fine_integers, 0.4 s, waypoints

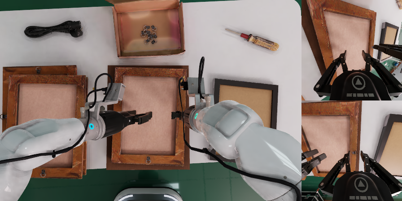R 459 -133 56, 7 3 -100, -1 -100 -3, 42. L 458 14 50, 15 -50 -86, -9 -87 49, 60. Camera 447 -6 856, 7 -1 -100, 0 -100 1
45855,-13274,5603,-31101,245,-1134,4199,45789,1383,5007,26139,-617,2269,6038

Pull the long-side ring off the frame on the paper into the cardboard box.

46195,-13346,4190,-31362,87,-1017,4111,45643,1614,4438,26249,-598,2163,5980
